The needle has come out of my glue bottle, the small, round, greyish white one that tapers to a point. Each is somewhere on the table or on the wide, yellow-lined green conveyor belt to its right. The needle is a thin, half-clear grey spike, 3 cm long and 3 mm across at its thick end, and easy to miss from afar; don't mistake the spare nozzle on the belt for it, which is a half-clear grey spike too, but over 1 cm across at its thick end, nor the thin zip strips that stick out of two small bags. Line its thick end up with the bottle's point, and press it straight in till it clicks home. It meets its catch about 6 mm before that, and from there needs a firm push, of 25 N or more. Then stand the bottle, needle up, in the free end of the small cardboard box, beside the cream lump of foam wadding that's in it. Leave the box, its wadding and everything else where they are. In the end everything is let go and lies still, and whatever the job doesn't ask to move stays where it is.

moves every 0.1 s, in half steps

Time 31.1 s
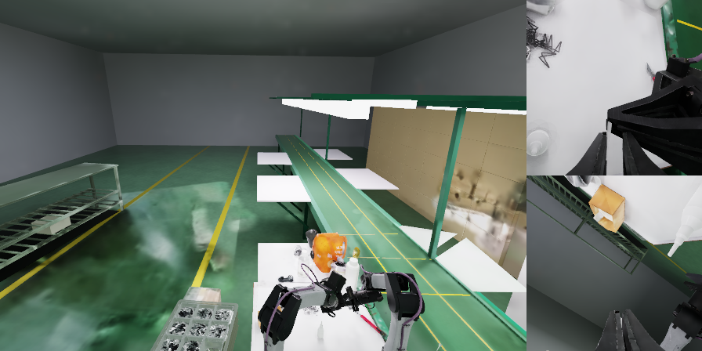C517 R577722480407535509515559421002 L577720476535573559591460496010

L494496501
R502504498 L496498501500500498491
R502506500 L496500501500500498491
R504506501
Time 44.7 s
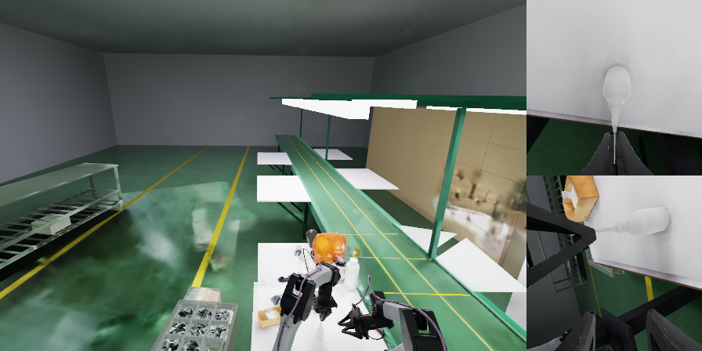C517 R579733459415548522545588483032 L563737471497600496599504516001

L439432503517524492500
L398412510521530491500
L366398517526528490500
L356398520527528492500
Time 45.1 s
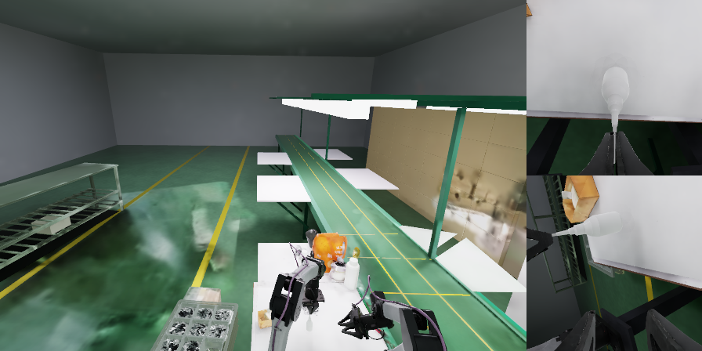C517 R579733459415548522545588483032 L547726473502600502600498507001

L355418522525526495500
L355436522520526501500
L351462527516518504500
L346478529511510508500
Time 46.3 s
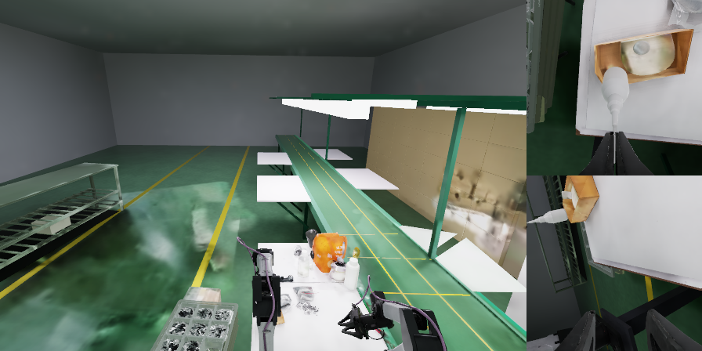C517 R579733459415548522545588483032 L499722483500600507599499515001

L501484510508500501500
L501486508506500501500
L501486506506500501500
L501488506
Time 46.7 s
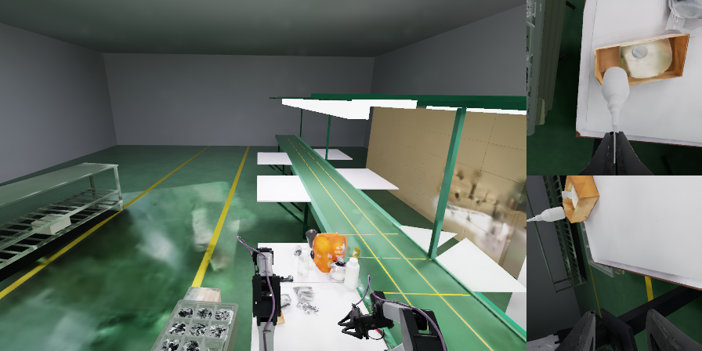C517 R579733459415548522545588483032 L499721484500600508599498515001

L500492502
L500494502
L500494502
L500494500
L500494500
L500494500
L500494500
L500496500
hold
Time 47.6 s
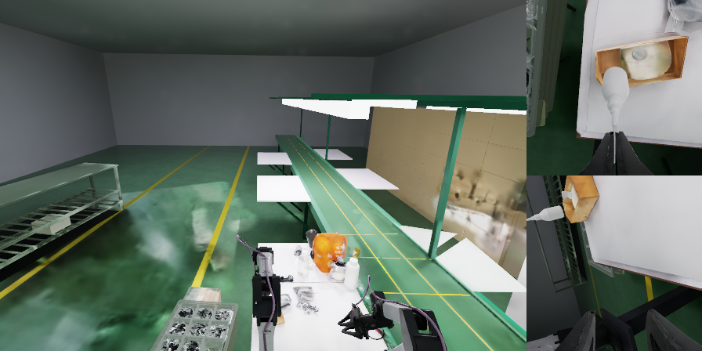C517 R579733459415548522545588483032 L499720485500600510599499515001

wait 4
L497504504
L497508506498498502500
L497510506
L497510506
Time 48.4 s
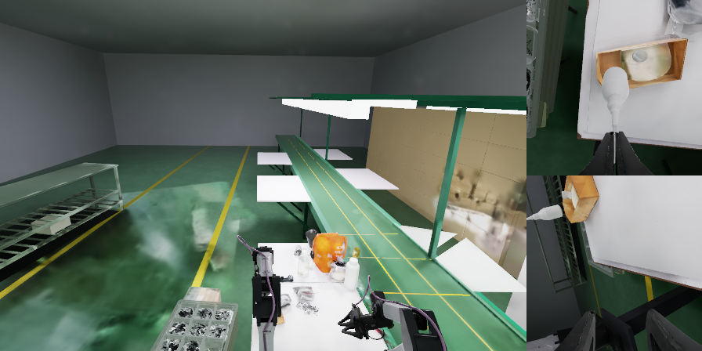C517 R579733459415548522545588483032 L498720485499599511599499515001

L497510504
L499510504
L500512502
L500512502
L500514502
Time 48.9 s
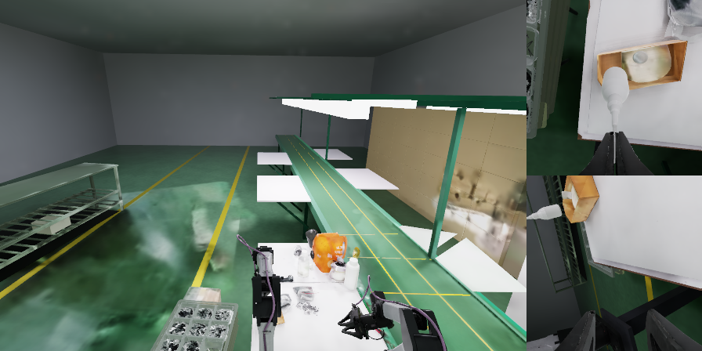C517 R579733459415548522545588483032 L498719485499599511599499516001

L500518502494500499500
L499524504492500499500
L499520504494500499500
L499518504494500499500
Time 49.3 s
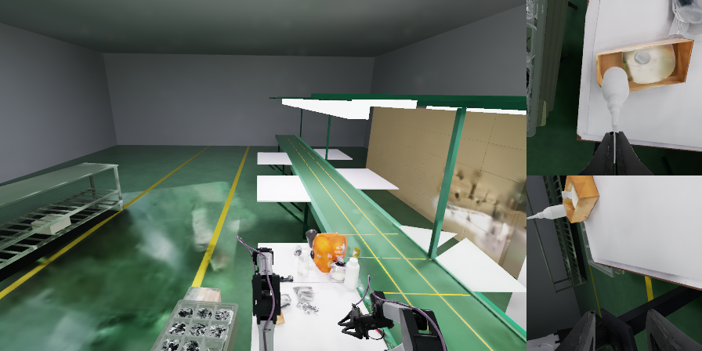C517 R579733459415548522545588483032 L498722486499600508599500516001

L499516504
L499514504496500499500
L499516504494500499500
L500518502492500499500
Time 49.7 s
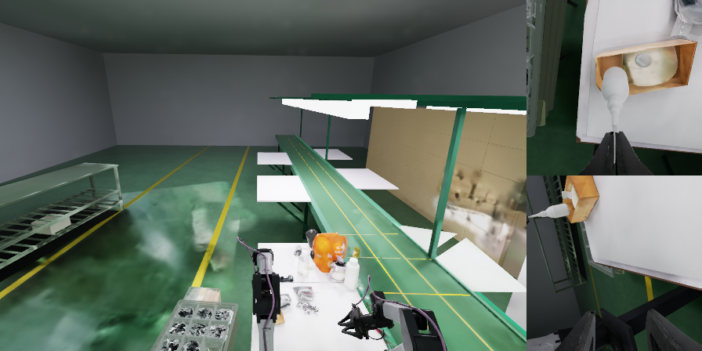C517 R579733459415548522545588483032 L498724487499600506599500516001

L500518502494500499500
L500518498492500499500
L500518498492500499500
L500518500492500499500
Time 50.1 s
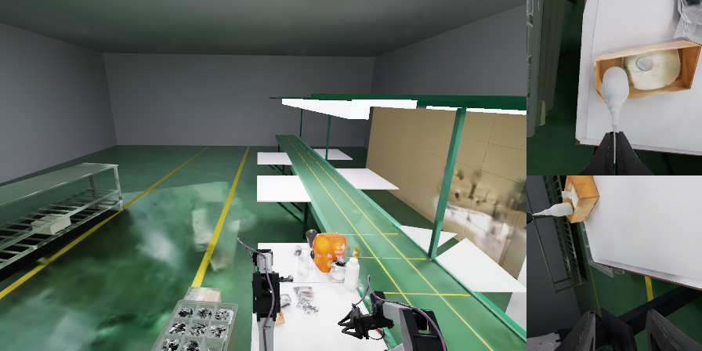C517 R579733459415548522545588483032 L498727487499600504599500516001

L500520500492500499500
L500520498492500499500
L500516498494500499500
L500518498494500499500
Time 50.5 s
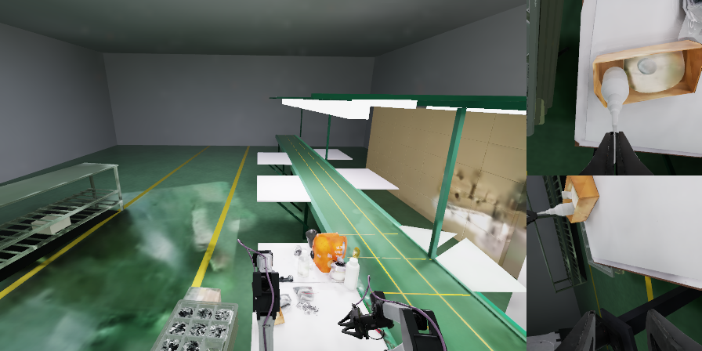C517 R579733459415548522545588483032 L498729488499600501599501516001

L500518500492500499500
L500518500492500499500
L500520500492500499500
L500520498492500499500
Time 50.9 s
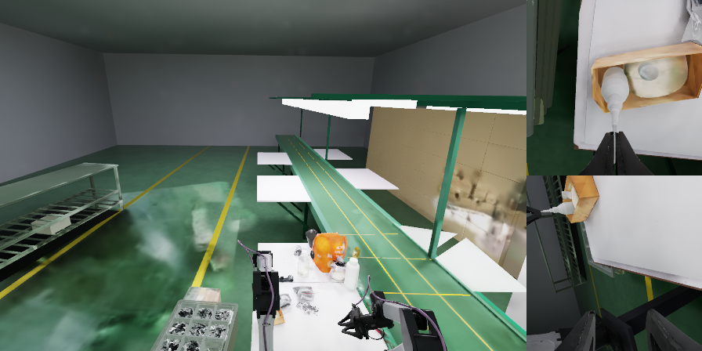C517 R579733459415548522545588483032 L498731489499600499599501516001

L501518496494500499500
L500520498492500499500
L500520498492500499500
L500520498492500499500
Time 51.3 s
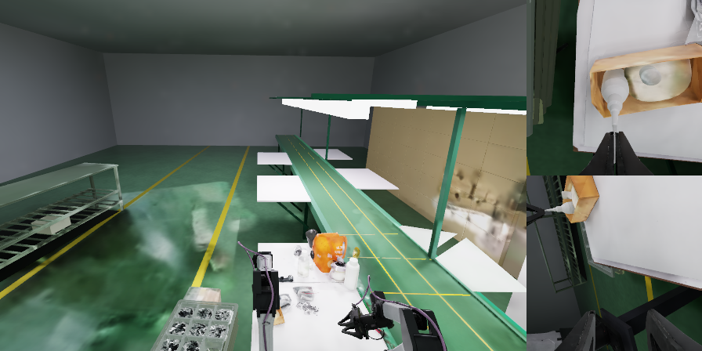C517 R579733459415548522545588483032 L498734489499600497599501516001

L500522498492500499500
L500520498492500499500
L500518500492500499500
L500524498490500499500
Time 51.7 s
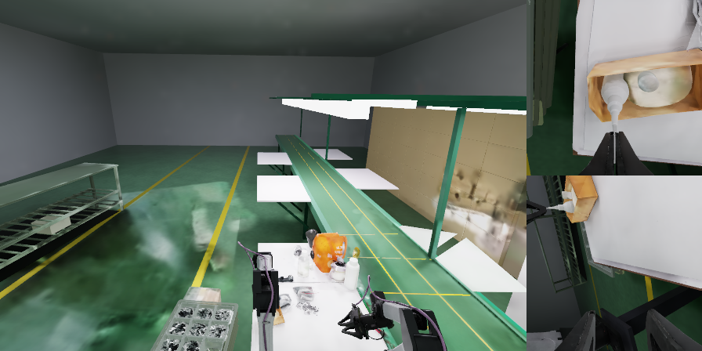C517 R579733459415548522545588483032 L498735490499600496599501516001

L500500500500500500500
L500500500
hold
hold
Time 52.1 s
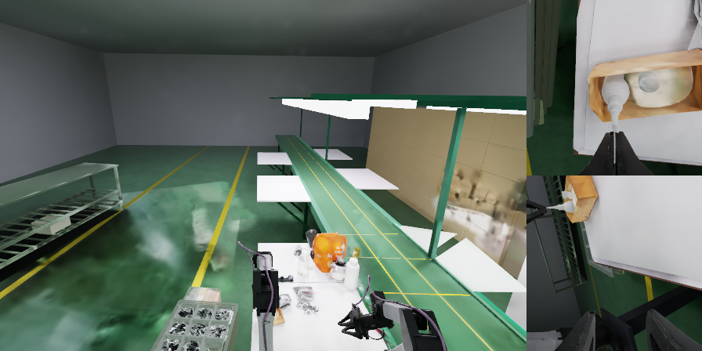C517 R579733459415548522545588483032 L498735491499600496599502516001

L500502498500500500536
L500502498500500500536
L500502498500500500523
L501500494
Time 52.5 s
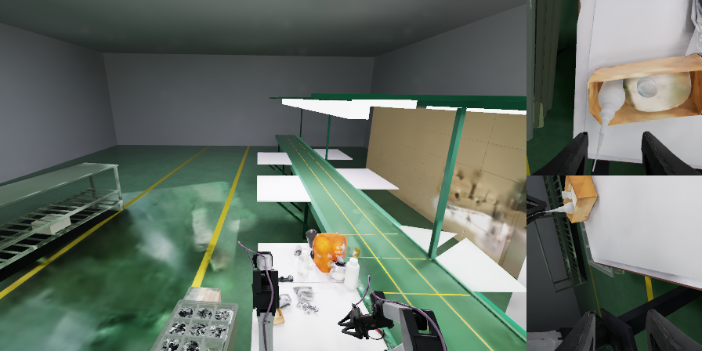C517 R579733459415548522545588483032 L498735492499600498599501516036

L501502492
L501502492
L501502494
L501500496
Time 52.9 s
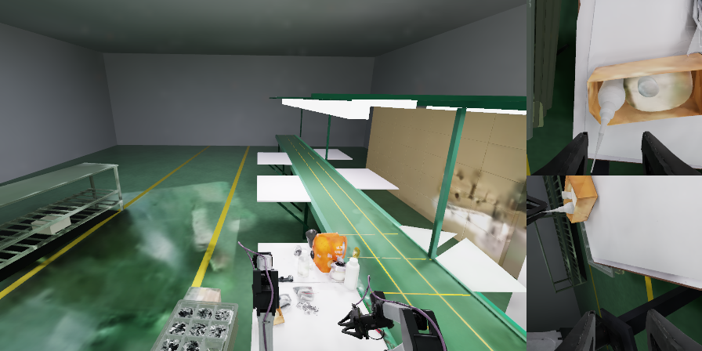C517 R579733459415548522545588483032 L498735491499600497599502516036

L500470498508500499500
L500444498516500500500
L500426500520500501500
L500418502524500499500
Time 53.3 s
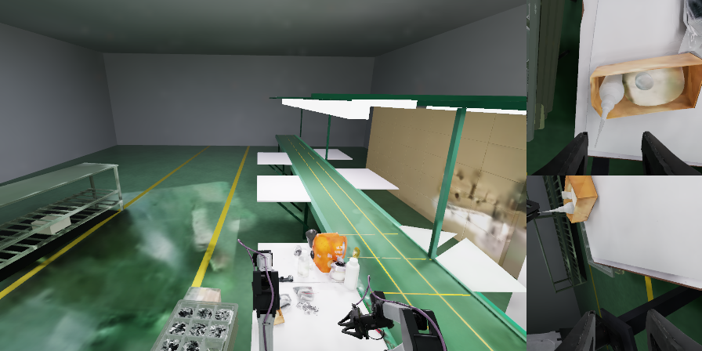C517 R579733459415548522545588483032 L498729491499600503599501516036

L500442500516500500500
L500466500510500499500
L500482500
L500486502
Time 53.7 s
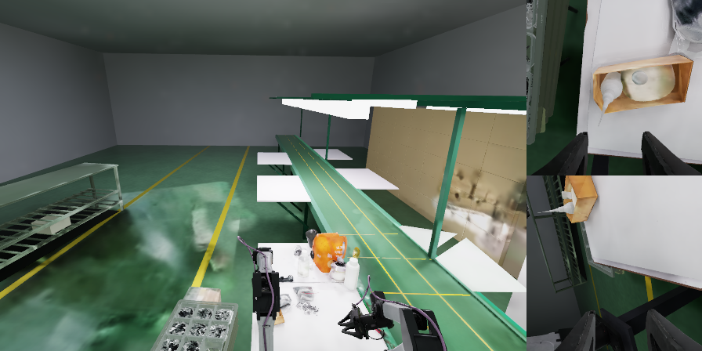C517 R579733459415548522545588483032 L498725491499600508599500516036

L500486500
L500486500
L500488500
L500488502
L500490502
L500492502
L500496502
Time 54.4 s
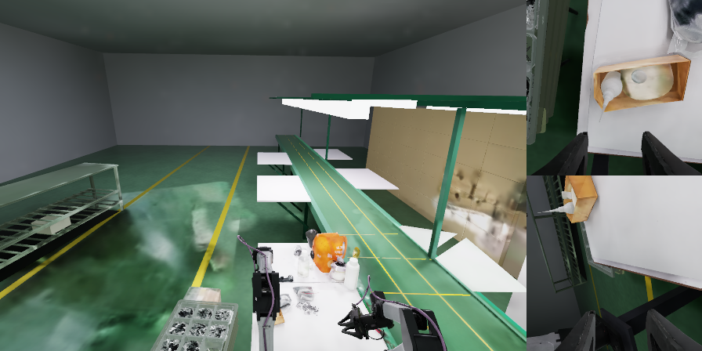C517 R579733459415548522545588483032 L498724491499600509599500516036

hold
hold
hold
hold
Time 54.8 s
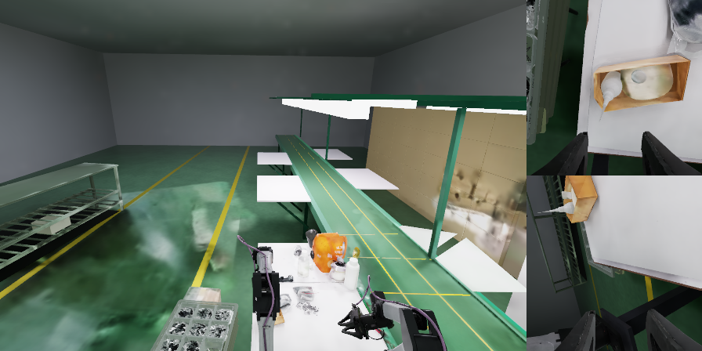C517 R579733459415548522545588483032 L498724491499600509599500516036

hold
hold
hold
hold
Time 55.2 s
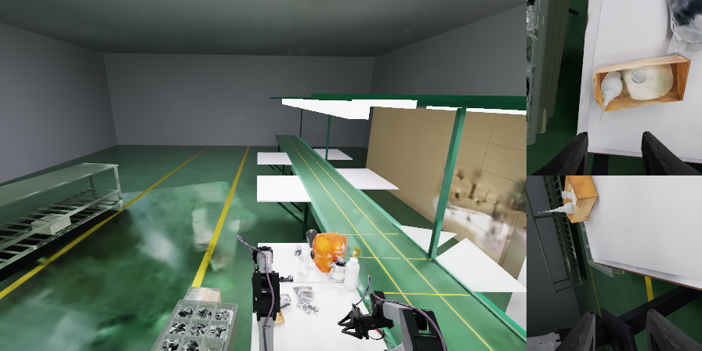C517 R579733459415548522545588483032 L498724491499600509599500516036

hold
hold
hold
hold
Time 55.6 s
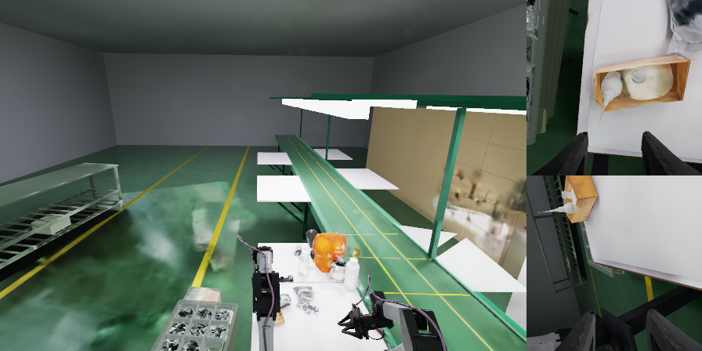C517 R579733459415548522545588483032 L498724491499600509599500516036

done
